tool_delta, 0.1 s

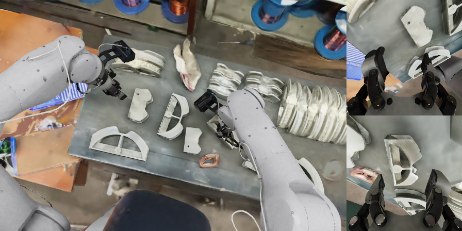R 178 1033 212, 1 100 1, 73 -2 68, 85. L -179 960 322, 25 97 2, 66 -16 -73, 67. Camera 1213, 0 97 24, 100 0 0

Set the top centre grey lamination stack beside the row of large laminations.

R499499525501497500501 L500500500500500500501
